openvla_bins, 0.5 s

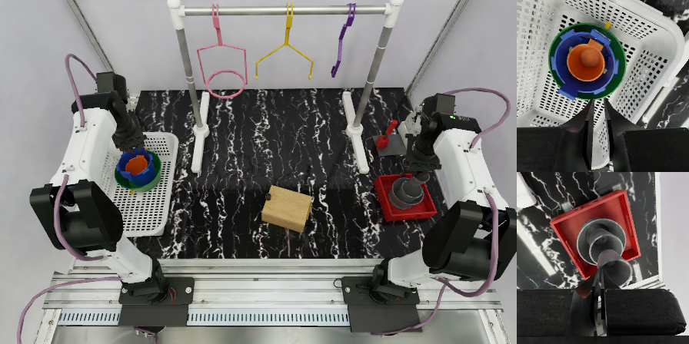R 434 -2 795, 29 22 93, 94 12 -32, 4. L -358 -70 826, -20 13 97, 91 -35 24, 10. Camera 850, -2 -51 -86

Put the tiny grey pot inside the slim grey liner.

131 132 133 128 128 129 0 130 128 120 128 128 128 30
